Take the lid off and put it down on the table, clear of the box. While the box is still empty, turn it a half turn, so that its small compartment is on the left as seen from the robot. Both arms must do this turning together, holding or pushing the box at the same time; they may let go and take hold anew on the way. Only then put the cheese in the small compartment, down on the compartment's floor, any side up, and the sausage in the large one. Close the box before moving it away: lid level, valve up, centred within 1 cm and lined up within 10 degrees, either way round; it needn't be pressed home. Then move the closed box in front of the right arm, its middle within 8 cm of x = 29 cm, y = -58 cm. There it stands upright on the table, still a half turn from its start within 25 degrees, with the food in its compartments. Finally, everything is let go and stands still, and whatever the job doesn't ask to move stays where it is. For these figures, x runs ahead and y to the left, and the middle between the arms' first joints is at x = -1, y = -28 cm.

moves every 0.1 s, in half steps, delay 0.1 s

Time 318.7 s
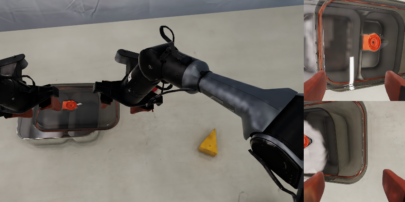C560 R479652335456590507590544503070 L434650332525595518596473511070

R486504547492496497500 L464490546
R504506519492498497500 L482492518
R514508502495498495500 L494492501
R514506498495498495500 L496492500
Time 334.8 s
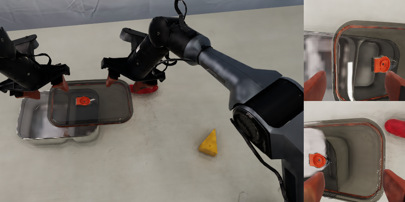C560 R482652348452587501587548509070 L438649342519597515596478518070

R524520499495500493500 L500496500
R524520499495500493500 L500496500
R524520499495500493500
R524520499495500493500
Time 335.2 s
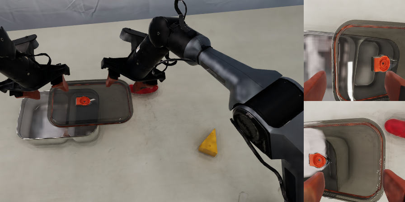C560 R482652348452588501587548508070 L438649342519597514596478518070

R520516500495498493500
R516512500497498496500
R510508499
R504504498
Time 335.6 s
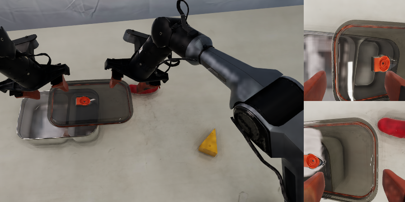C560 R484654348453588499588547507070 L438649342519597515596478518070

R504504498
R504504498
R500526496496496498500 L498522498496500500500
R499548492493494495500 L495546493490500497500
R495560491493494495500 L493558491490500497500
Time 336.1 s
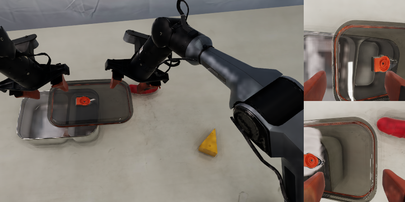C560 R484655348454589498588546508070 L438650342519597514596479517070

R493560491494496497500 L495566489490500497500
R489550491 L501556494
R485540494 L506548499
R480524496 L512532501
